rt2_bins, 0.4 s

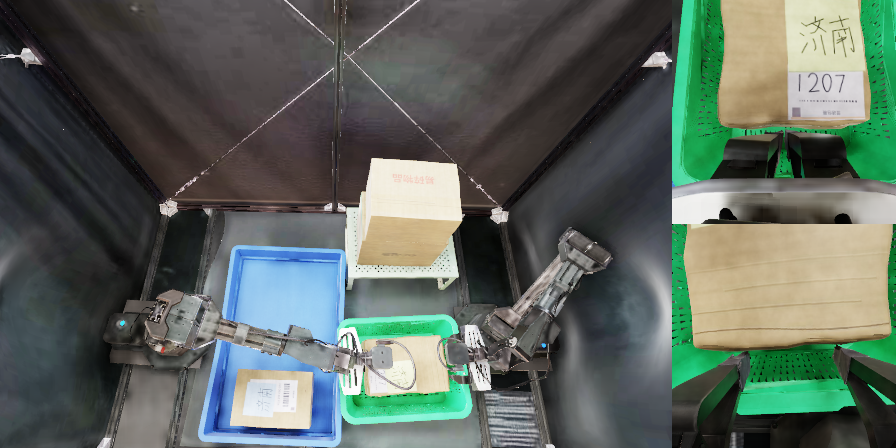R -78 -313 126, -5 46 -89, 100 6 -2, 64. L -85 -76 131, 3 -44 -90, -100 -6 0, 0. Camera -166 8 1139, 44 -1 -90, 1 -100 2

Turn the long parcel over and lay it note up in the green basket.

0 128 128 111 127 129 130 0 127 129 112 128 128 129 255
